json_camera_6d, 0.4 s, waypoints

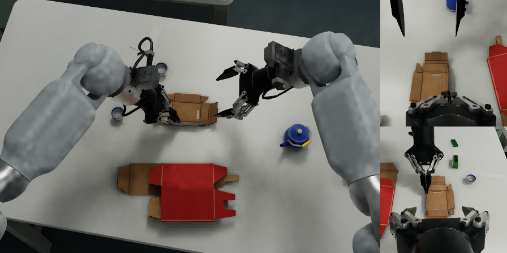R 60 -65 1230, -68 23 70, 7 -92 38, 90. L -29 -13 1284, 50 36 79, -7 92 -38, 2. Camera 1204, 0 -38 -92
{"right": {"position": [0.060, -0.065, 1.230], "rotation": [-0.731, -0.308, -0.609, 0.074, -0.923, 0.378], "gripper": 0.090}, "left": {"position": [-0.029, -0.013, 1.284], "rotation": [0.864, -0.131, -0.486, -0.072, 0.923, -0.378], "gripper": 0.002}}

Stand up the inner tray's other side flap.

{"right": {"position": [0.063, -0.069, 1.234], "rotation": [-0.740, -0.306, -0.600, 0.072, -0.922, 0.381], "gripper": 0.090}, "left": {"position": [-0.029, -0.013, 1.284], "rotation": [0.864, -0.131, -0.486, -0.072, 0.924, -0.377], "gripper": 0.000}}
